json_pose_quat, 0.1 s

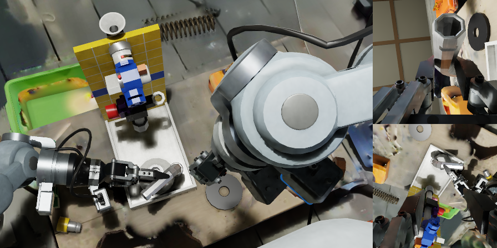R 269 -76 372, 23 11 -97, -43 90 0, 47. L 338 -19 119, -41 -89 -20, 12 16 -98, 22. Camera 100 30 984, 35 -15 -92, -39 -92 0
{"right": {"position": [0.269, -0.076, 0.372], "rotation": [0.125, -0.221, 0.967, 0.028], "gripper": 0.047}, "left": {"position": [0.338, -0.019, 0.119], "rotation": [0.120, -0.181, -0.753, 0.621], "gripper": 0.022}}

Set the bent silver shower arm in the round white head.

{"right": {"rotation": [0.125, -0.222, 0.967, 0.029], "gripper": 0.048}, "left": {"position": [0.348, -0.002, 0.115], "rotation": [0.142, -0.135, -0.762, 0.617], "gripper": 0.000}}
